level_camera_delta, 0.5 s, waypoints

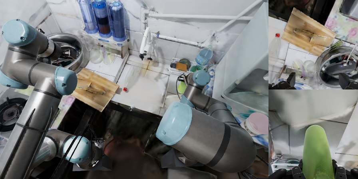R 355 852 572, 10 85 52, -98 1 17, 55. L -331 565 502, -3 88 47, -100 -3 -2, 88. Camera 986, 1 86 51, 100 -1 0

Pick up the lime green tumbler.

R500488500500500500460
